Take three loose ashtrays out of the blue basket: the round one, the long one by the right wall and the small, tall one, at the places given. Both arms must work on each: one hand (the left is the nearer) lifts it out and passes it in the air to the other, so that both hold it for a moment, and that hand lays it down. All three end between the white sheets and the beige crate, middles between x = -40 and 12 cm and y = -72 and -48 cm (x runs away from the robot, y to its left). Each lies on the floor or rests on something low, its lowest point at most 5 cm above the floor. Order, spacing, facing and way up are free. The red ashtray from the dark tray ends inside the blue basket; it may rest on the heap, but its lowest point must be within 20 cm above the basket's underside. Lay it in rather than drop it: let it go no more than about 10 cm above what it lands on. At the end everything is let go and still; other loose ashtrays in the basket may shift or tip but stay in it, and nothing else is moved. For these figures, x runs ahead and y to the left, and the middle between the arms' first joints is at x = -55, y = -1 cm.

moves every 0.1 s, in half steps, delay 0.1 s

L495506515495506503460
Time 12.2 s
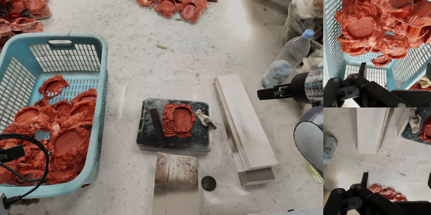C561 R579644342487587548402497478088e600601191 L400644295488587547403500475088e452602154

L488510528489512504460
L474522566477526509460
L460530602466538513474
L443540643453552519490
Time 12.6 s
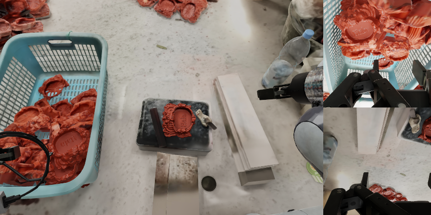C561 R579644342487587548402497478088e600601191 L400646297488589544402497481051e450598159

L430550675444560521500
L419560695438564523500
L414564700435564525500
L413566696433566526500
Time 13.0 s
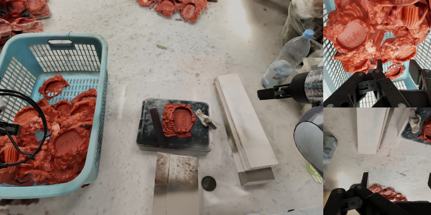C561 R579644342487587548402497478088e600601191 L393653317489596525402486512044e438581186

L414560688433566526500
L419556669437566527500
L424554653439564528500
L431566632445558525500
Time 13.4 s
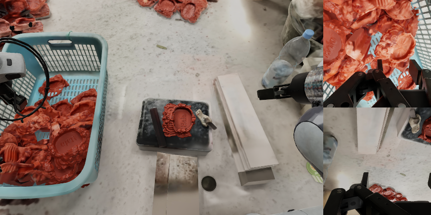C561 R579644342487587548402497478088e600601191 L383664342482598499414484548044e432577229

L437574619452550522500
L446590599457546519500
L451602584459542518500
L459598565464538517500
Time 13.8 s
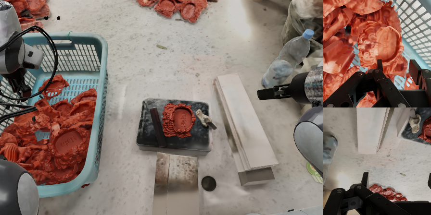C561 R579644342487587548402497478088e600601191 L375678358470594483431490572044e430588256

L466588554468534516500
L473560539475526513500
L479536530481520510500
L484508519488512508500
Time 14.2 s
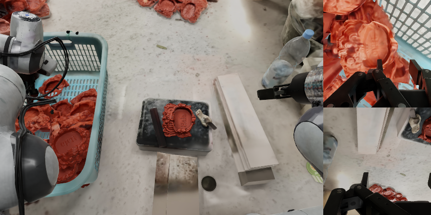C561 R579644342487587548402497478088e600601191 L371694365461589475443498582044e429598270

L490492510491508504500
L491484504493506505500
L493482503495504503500
L493486503495504503500
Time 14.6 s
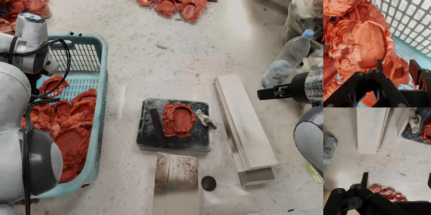C561 R579644342487587548402497478088e600601191 L370695366459588474446500584044e429601273

L494488501495504503500
L494490501495504503500
L494490501
L494490501
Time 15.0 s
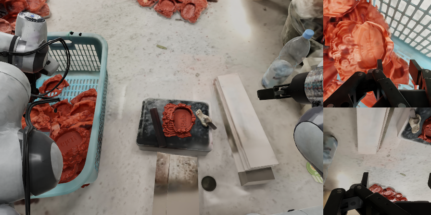C561 R579644342487587548402497478088e600601191 L370695366459588474446500584044e429601273

L494490501
L495492503
L497494503
hold
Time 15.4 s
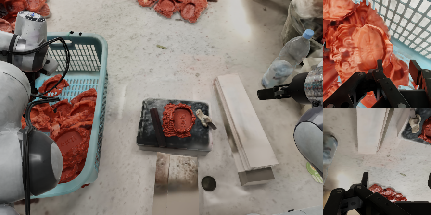C561 R579644342487587548402497478088e600601191 L369694366458587473447500585044e429601273

hold
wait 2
L495514495
L488526489
L480542479502498500500
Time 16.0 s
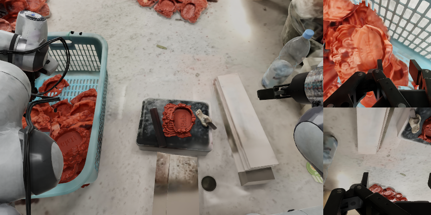C561 R579644342487587548402497478088e600601191 L369694366458586473447501585044e429602273

L471556473
L467560474
L466558476
L474548480506496501500
